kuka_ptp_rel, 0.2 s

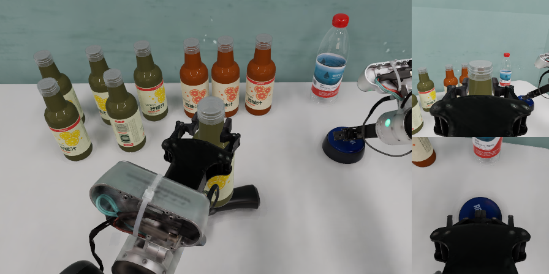R joints 27 26 -13 -85 33 64 -7, 585 -275 59, 64 8 -76, 11 -99 -1, 0. L joints 8 17 35 -127 4 23 15, 433 19 259, 93 -37 -1, -37 -93 0, 37. Camera 110 25 588, 68 0 -73, -4 -100 -4

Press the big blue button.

R: PTP_REL {A1 -0.22, A2 0.04, A3 -0.26, A4 0.45, A5 -0.07, A6 -0.82, A7 0.07}
L: PTP_REL {A1 0.02, A2 -0.01, A3 0.01, A4 -0.06, A5 0.05, A6 0.02, A7 0.00}
L: GRIP(0.0)
